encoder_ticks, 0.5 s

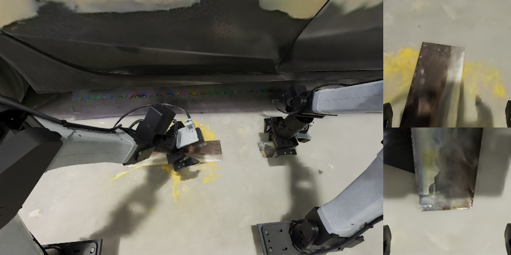R joints -9 113 55 -34 -2 79, 296 -349 68, -2 3 -100, -100 -4 2, 98. L joints -42 117 53 13 27 28, 278 -45 113, 11 -72 -68, -99 -17 1, 98. Camera 57 2 670, 47 -8 -88, -8 -100 5
1950,3330,2677,1662,2029,2950,98,1568,3374,2652,2199,2360,2365,98

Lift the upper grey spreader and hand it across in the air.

1828,3377,2712,1681,2021,2823,98,1568,3374,2652,2199,2360,2365,98
